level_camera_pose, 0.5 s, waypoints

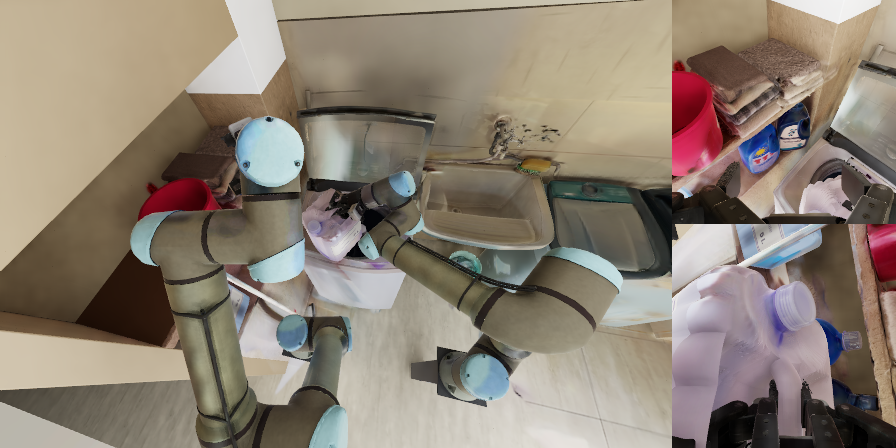R -96 712 508, -80 58 16, -50 -79 36, 20. L -212 390 388, -39 71 59, 84 0 55, 88. Camera 1073, -9 84 53, 99 10 0
R476678377420558516450421536020 L447597347461571559584500555088

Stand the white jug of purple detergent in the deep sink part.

R527678381430559541462421549000
